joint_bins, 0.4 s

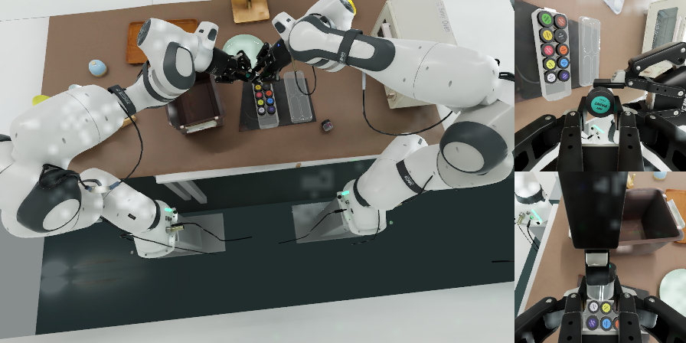R joints 47 -22 -12 -141 45 137 -86, 361 -33 241, -5 68 -74, 100 7 0, 33. L joints -43 -21 -4 -139 -55 142 -10, 356 -13 258, 6 -71 -71, 6 -70 71, 34. Camera -209 7 1086, 28 -2 -96, -10 -99 -1

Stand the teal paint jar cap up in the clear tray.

122 119 128 128 120 117 134 165 127 128 129 125 125 130 133 0
